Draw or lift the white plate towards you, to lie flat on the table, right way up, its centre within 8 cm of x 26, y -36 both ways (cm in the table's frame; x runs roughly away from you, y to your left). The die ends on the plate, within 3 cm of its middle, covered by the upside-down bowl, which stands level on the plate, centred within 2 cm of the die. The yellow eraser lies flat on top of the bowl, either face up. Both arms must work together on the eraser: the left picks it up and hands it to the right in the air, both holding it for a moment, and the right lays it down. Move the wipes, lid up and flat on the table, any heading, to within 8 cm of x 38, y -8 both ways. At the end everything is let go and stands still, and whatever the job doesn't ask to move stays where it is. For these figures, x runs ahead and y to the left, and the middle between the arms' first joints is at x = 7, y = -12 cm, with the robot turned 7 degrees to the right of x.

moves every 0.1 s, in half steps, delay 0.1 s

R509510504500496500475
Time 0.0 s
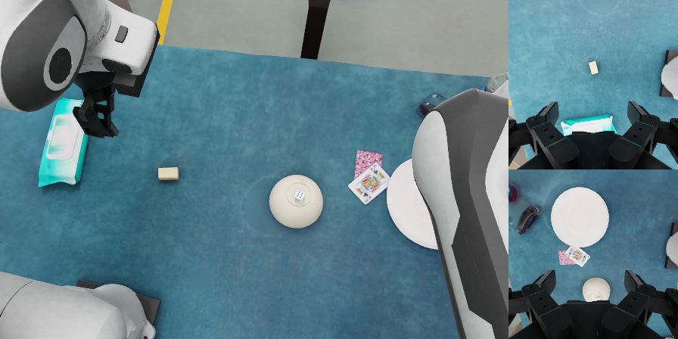C571 R570645298503600504477504403085e540565180 L447648325500600499478499402085e420563211

R517520507500492500475
R537540513499484502477
R555562518497478501493
R561570520496476499500
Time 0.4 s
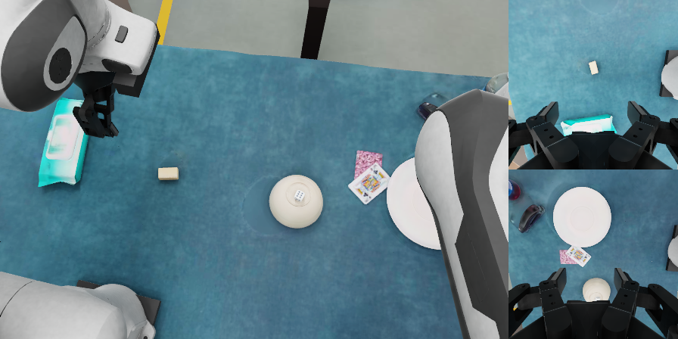C571 R572646299502600505481505402060e541564182 L447648325500600499478499402085e420563211

R568580521496476499500
R571582524496476499500
R573584525496476499500
R576586523494474498500
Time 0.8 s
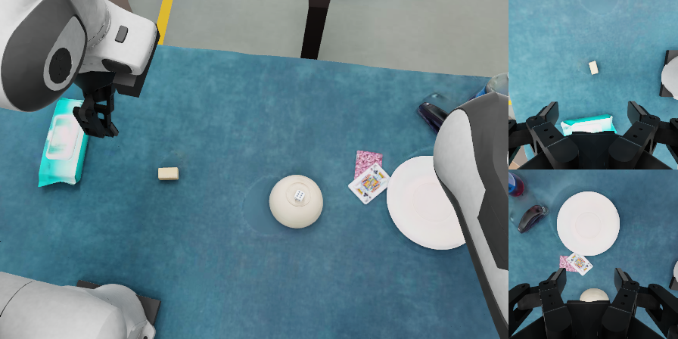C571 R580656302501600505492505400060e544561189 L447648325500600499478499402085e420563211

R578586524494474498500
R578584524494474498500
R579582527494474498500
R580580528495474497500
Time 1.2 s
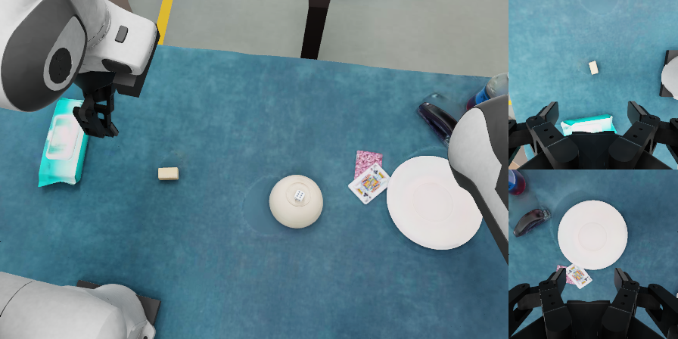C571 R589667305499600504504504400060e549557201 L447648325500600499478499402085e420563211

R582580529495474497500
R582582529495474497500
R579582529494474498500
R573576528494476498500
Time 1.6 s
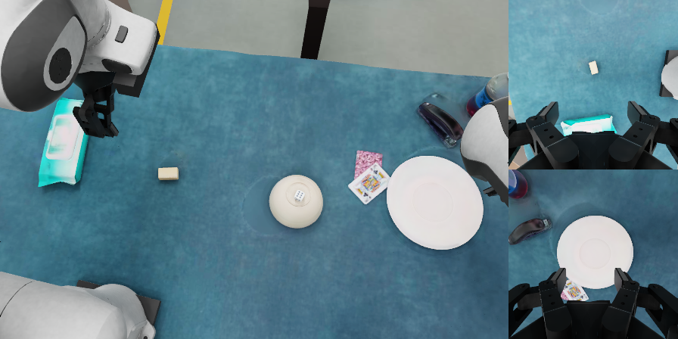C571 R599678308500600503516503401060e554556214 L447648325500600499478499402085e420563211

R555560525496482499500
R545552526497484501500
R536546525498484503500
R531540521499486502500
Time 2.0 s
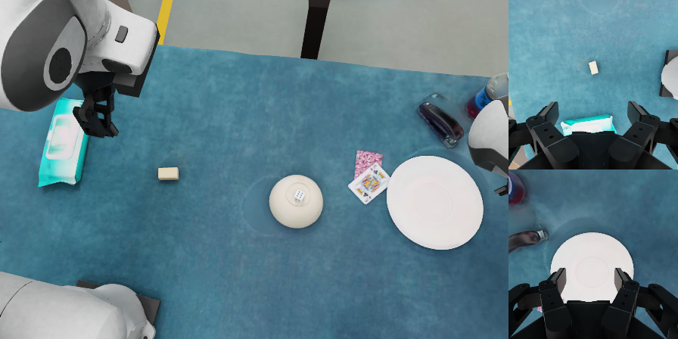C571 R607686311501600501526501403060e558557226 L447648325500600499478499402085e420563211

R529536517499488502500
R526532515499490502500
R523528513501492503500
R519522511501494503500
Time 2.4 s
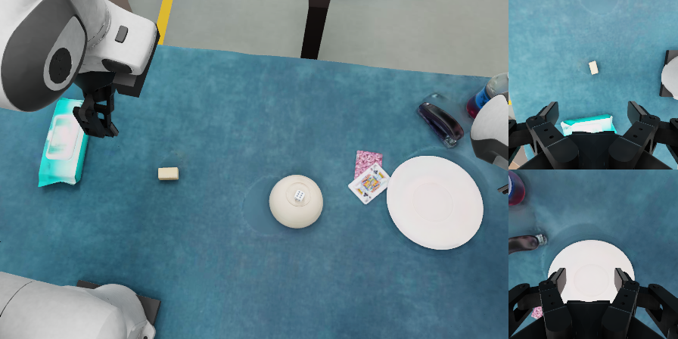C571 R611690312500600500531500405060e560558232 L447648325500600499478499402085e420563211

R518522510
R518522510501494503500
R519524511502494501500
R520524509500494500500
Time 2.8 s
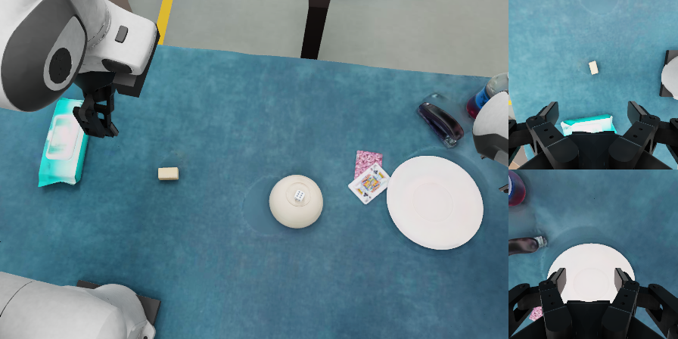C571 R612691313500600500533500406060e561559234 L447648325500600499478499402085e420563211

R517520507
R514516505
R511514505
R509510504
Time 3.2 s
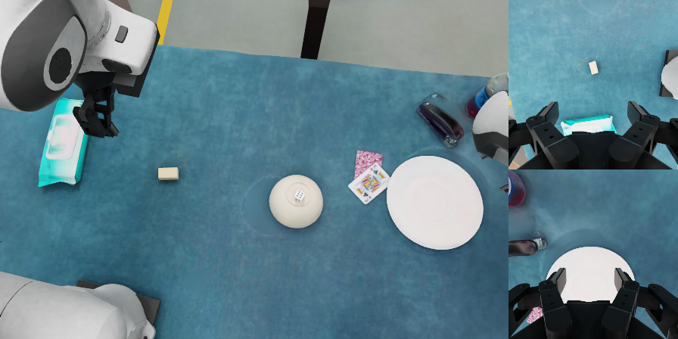C571 R613693314500600500535500406060e561559236 L447648325500600499478499402085e420563211

R509510504
R509510504
R509510504
R509510501
R509512501
R509510501
R508510503
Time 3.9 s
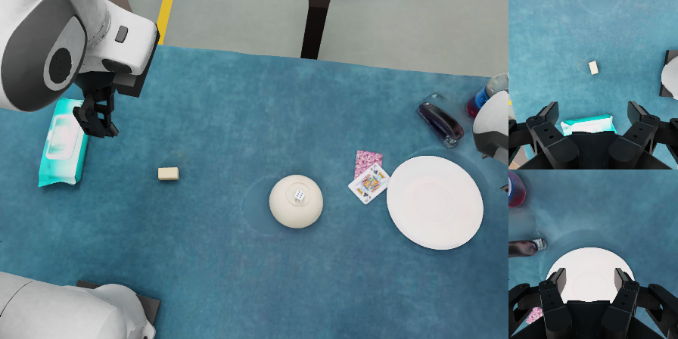C571 R614693314500600500535500406060e561559237 L447648325500600499478499402085e420563211

R508508503
R506508502
R506508502
R506508502
R506508502
R506508502
R506506502
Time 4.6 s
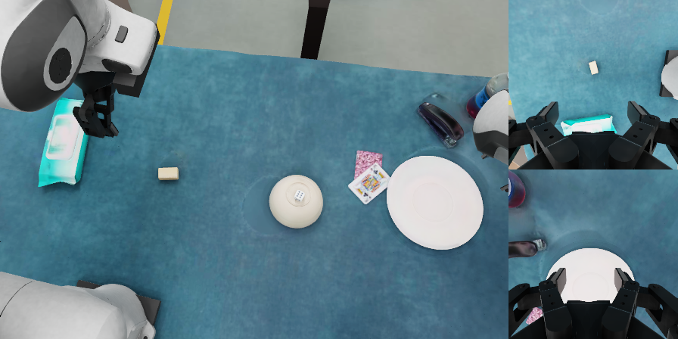C571 R614694314500600500535500407060e562560237 L447648325500600499478499402085e420563211

R504504501
hold
hold
hold
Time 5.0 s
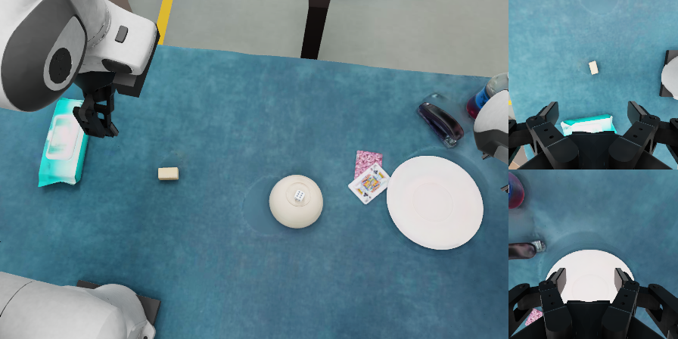C571 R614694314500600500536500407060e562560238 L447648325500600499478499402085e420563211

hold
R505508503
R511518505
R527542511
R538566516
R536562515
